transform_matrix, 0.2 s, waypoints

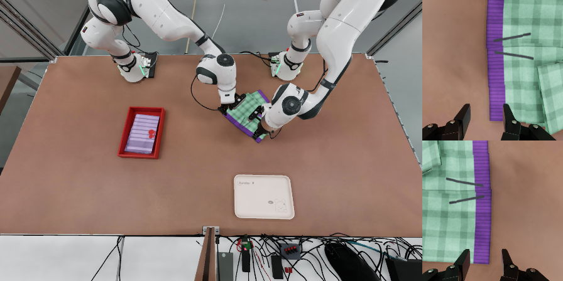R 339 108 86, 10 10 -99, 73 -68 0, 46. L 483 261 84, -9 -11 -99, -74 68 -1, 46. Camera 825 23 939, -33 -1 -94, 0 100 -2
right matrix: 0.673 0.733 0.100 0.339 0.726 -0.680 0.102 0.108 0.143 0.004 -0.990 0.086; gripper: 0.046
left matrix: -0.671 -0.736 -0.093 0.483 -0.728 0.677 -0.109 0.261 0.143 -0.006 -0.990 0.084; gripper: 0.046

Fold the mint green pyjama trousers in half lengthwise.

right matrix: 0.691 0.717 0.097 0.337 0.709 -0.698 0.101 0.109 0.140 -0.001 -0.990 0.074
left matrix: -0.663 -0.742 -0.098 0.482 -0.735 0.670 -0.102 0.266 0.142 0.004 -0.990 0.072
